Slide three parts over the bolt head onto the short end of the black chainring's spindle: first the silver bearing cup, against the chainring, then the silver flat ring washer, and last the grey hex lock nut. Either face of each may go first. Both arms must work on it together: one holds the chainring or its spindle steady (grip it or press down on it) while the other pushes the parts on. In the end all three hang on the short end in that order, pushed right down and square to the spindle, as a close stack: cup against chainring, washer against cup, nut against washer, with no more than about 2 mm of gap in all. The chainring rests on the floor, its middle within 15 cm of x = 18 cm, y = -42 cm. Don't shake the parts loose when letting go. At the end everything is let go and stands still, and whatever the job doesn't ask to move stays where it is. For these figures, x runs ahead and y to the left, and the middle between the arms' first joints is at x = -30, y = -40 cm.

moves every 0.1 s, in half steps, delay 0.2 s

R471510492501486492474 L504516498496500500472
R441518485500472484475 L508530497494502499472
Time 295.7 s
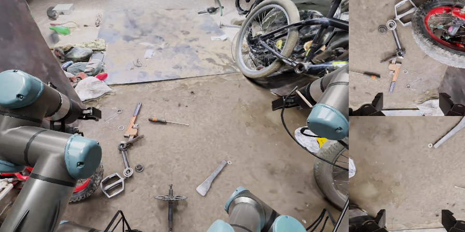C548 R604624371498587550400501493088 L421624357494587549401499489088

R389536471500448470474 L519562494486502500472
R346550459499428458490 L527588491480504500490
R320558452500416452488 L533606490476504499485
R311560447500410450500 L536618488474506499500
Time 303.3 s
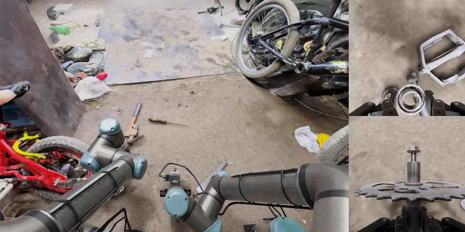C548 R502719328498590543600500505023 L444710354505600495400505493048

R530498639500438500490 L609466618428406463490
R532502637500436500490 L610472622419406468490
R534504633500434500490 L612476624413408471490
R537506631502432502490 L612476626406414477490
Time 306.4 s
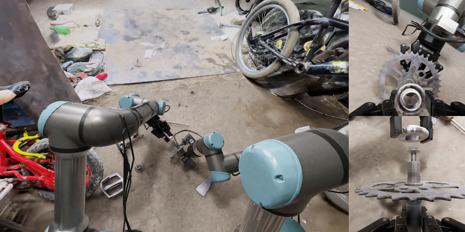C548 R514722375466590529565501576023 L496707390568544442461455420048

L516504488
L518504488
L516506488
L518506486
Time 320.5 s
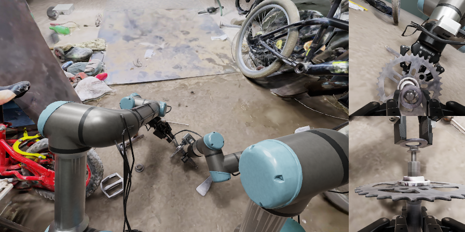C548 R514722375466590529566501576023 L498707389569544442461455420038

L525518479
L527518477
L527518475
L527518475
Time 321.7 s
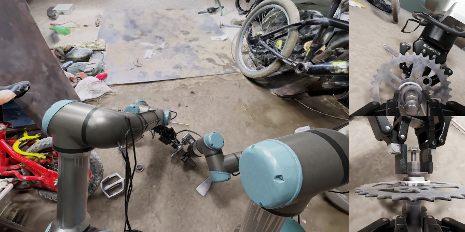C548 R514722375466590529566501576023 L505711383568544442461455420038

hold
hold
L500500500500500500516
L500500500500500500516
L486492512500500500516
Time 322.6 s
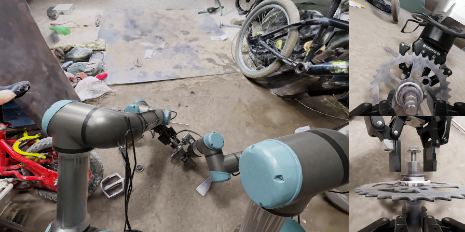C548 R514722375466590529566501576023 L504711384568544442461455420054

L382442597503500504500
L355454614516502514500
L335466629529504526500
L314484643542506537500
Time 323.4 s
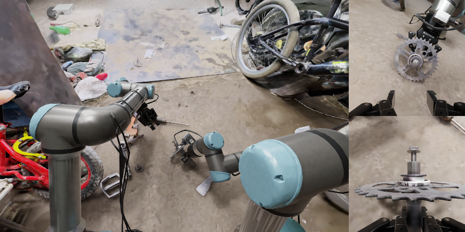C548 R514722375466590529566501576023 L473701409560562449464464414054

L283512667560510557500
L281510667559512559500
L281510667557512559500
L283510667557512561500
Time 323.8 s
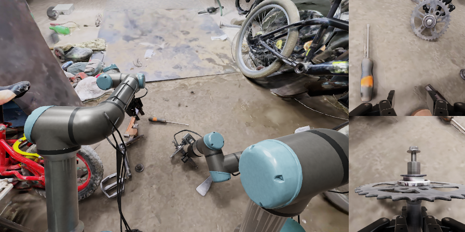C548 R514722375466590529566501576023 L448702429541584465467478408054

L283510665555514561500
L312536643548512552500
L338560622539510545500
L387574583526506531500
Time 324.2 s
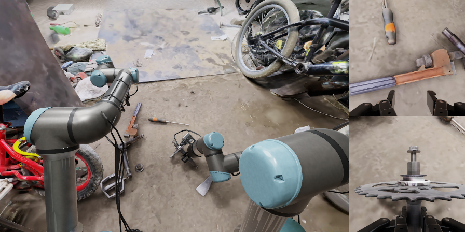C548 R514722375466590529566501576023 L422704449517598486465492407054

L429580552516504520500
L460562527509502511500
L478546512503500504500
L488530503
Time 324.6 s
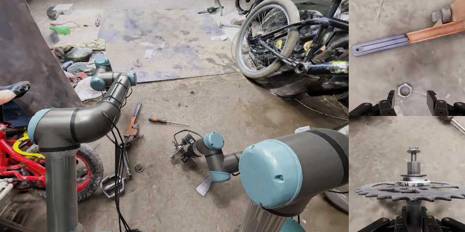C548 R514722375466590529566501576023 L407711461502600499463500407054

L492518501
L494514499
L496510500
L496508498
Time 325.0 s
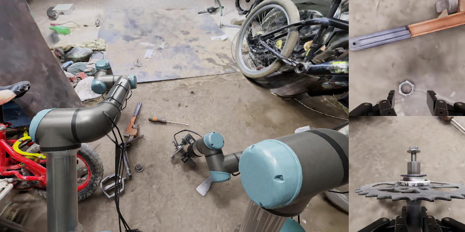C548 R514722375466590529565501576023 L406714462500600500463501407054

L498506498
hold
hold
hold
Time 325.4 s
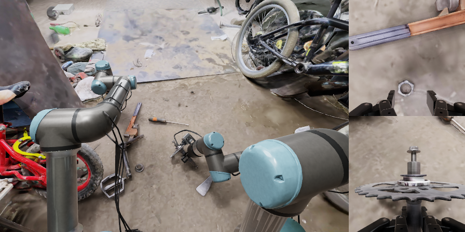C548 R514722375466590529565501576023 L405715462500600500463500407054

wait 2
L499508508500508502493
L498518514500514502493
L498542518500518502493
L500560520500520502490
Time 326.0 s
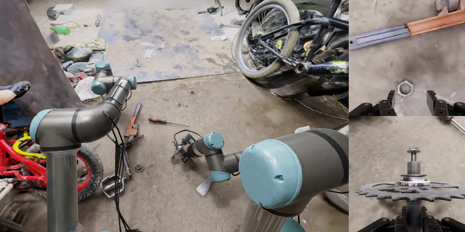C548 R514722375466590529565501576023 L405716462500600500462500407054

L500568516500514500500
L501572512500510500500
L501558508
L502544504
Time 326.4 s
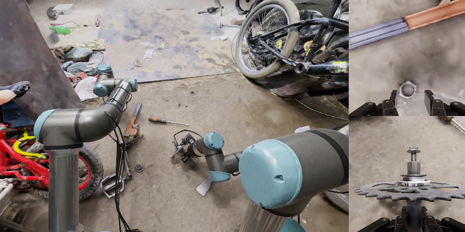C548 R514722375466590529565501576023 L405722463500600499456499410046

L502532502
L502522500
L502514500
L502508500
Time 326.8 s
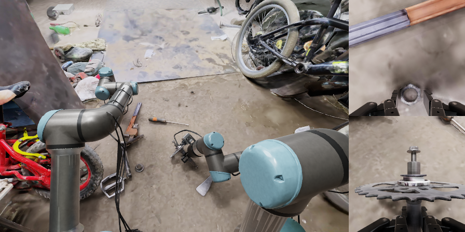C548 R514722375466590529565501576023 L405728464500600500454499411044

L502504500
hold
hold
hold
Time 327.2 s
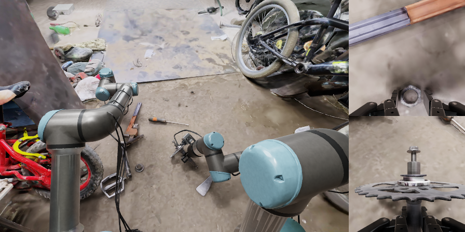C548 R514722375466590529565501576023 L405729464500600499454499411044

hold
L502500500500500500460
L502500500500500500460
L500500500500500500460
hold
L500500500502500500464
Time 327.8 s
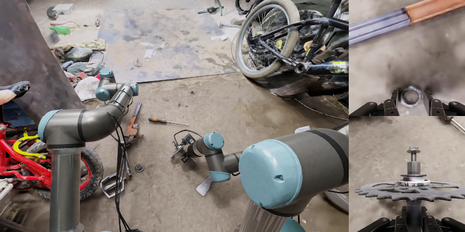C548 R514722375466590529565501576023 L405730464500600499454499411040

L500500500500500500464
L500480500500500500464
L500458500
L500418498
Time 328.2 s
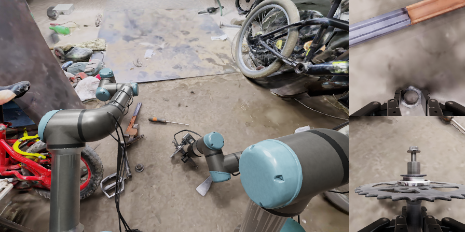C548 R514722375466590529565501576023 L405730464500600500454500411036

L502376500
L529354479495498491490
L556348456488494484490
L600376419475490471490
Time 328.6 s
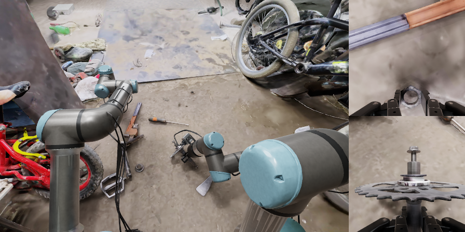C548 R514722375466590529565501576023 L405723464500600499454499411036

L638406390466486462490
L665434367457482453490
L681452352452480450490
L690464345448480447490
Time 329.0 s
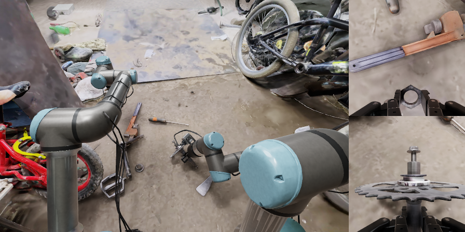C548 R514722375466590529565501576023 L416708456510599490457496410036

L694466344446480447490
L694468342444480449490
L694470342444482449490
L694470342441482451490
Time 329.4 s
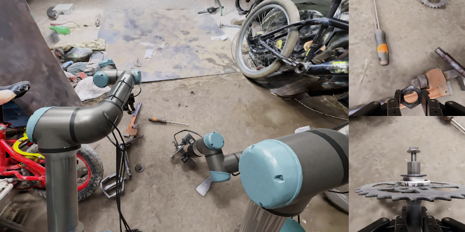C548 R514722375466590529565501576023 L438704437533590472462485409036

L694470342441484451490
L692472344441484453490
L689472347441486455490
L672488361450488462490
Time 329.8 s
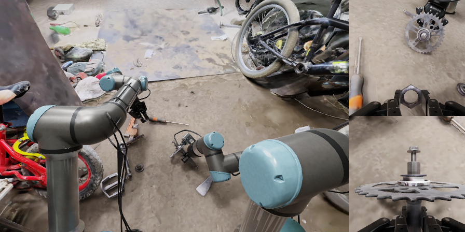C548 R514722375466590529565501576023 L462702418553572455464471411036

L654500375459492469490
L627520396472494479490
L605534412483496488490
L579536433491498493490
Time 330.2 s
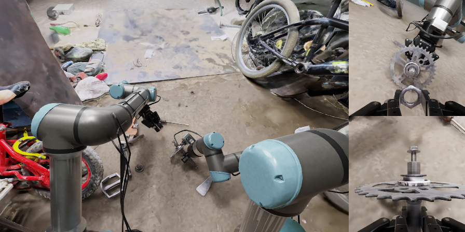C548 R514722375466590529565501576023 L483701401566551444462458418036

L561536449
L538524466
L524514481
L513504490
